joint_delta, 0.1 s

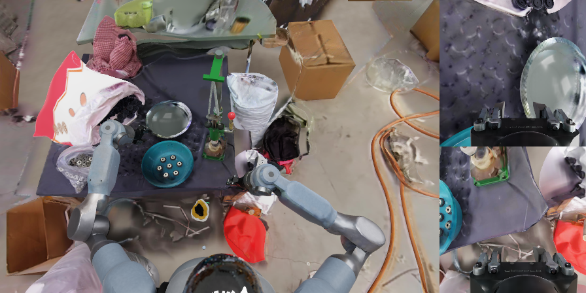R joints 2 48 -37 110 156 -16 74, 447 -19 118, 18 37 -91, -14 -91 -40, 49. L joints 9 -45 0 -60 -140 32 -65, 683 421 92, 48 -18 -86, 72 -47 50, 49. Camera 66 15 1181, 48 3 -88, 9 -100 1

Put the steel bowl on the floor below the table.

R494471508526510491493501 L475473509557522505523501
